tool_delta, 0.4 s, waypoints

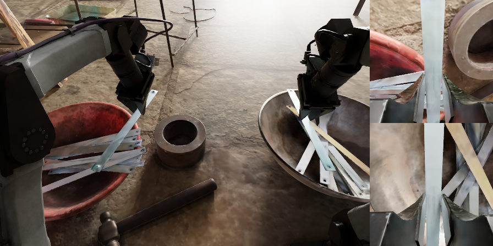R 325 422 434, 4 92 40, 100 -1 -9, 21. L -148 421 473, 12 95 29, 94 -1 -33, 23. Camera 576, -2 72 70, 100 3 0

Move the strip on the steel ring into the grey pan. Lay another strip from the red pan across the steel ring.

R503601517507508490479 L522565516513500467477
